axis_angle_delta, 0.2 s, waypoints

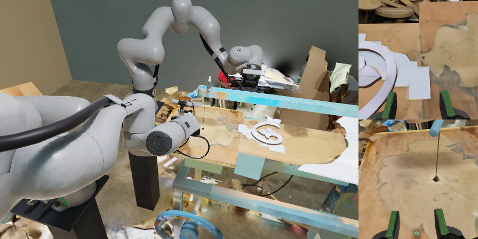R 333 5 104, -2 89 -45, 100 2 -1, 38. L 554 272 88, 1 -83 -56, -100 -1 0, 46. Camera 533 -734 652, -25 79 -56, 95 30 0

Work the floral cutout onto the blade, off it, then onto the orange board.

done
